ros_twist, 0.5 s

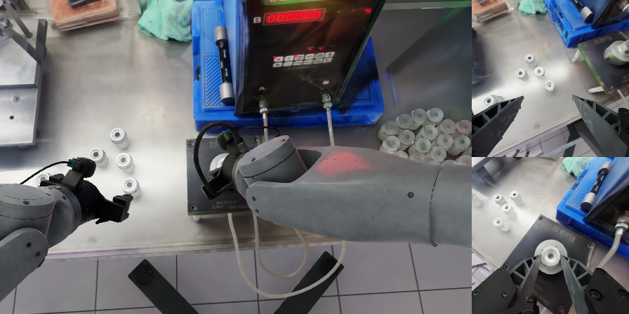R 438 12 127, 40 26 -88, 54 -84 -1, 30. L 394 229 135, 45 -16 -88, -34 -94 0, 81. Camera 173 7 879, 35 -1 -94, -4 -100 0

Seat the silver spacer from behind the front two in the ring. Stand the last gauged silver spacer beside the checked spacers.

right_twist: {linear: {x: -0.002, y: -0.001, z: -0.001}, angular: {x: -0.01, y: 0.00, z: 0.01}}
right_gripper: {position: 0.042}
left_twist: {linear: {x: 0.000, y: 0.000, z: 0.000}, angular: {x: 0.00, y: 0.00, z: 0.00}}
left_gripper: {position: 0.083}
